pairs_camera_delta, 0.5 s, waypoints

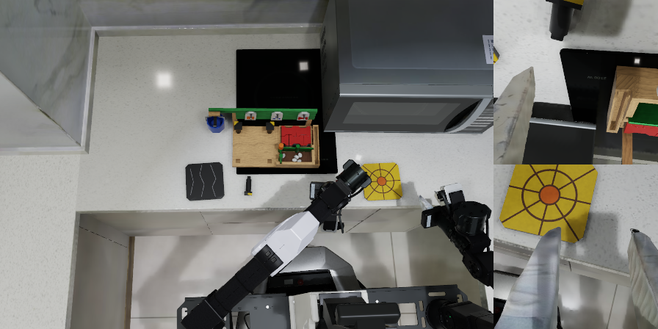R 481 86 1194, -18 -55 82, 97 -22 7, 40. L 230 69 1289, 11 -6 99, -99 -4 11, 68. Camera 1336, 0 -28 -96

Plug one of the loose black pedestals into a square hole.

R: position x=+0 y=+0 z=+0 rotation rx=+0.0 ry=-0.1 rz=+0.1 grip=+1 | L: position x=+26 y=+22 z=+25 rotation rx=-2.0 ry=-1.9 rz=+12.6 grip=+1
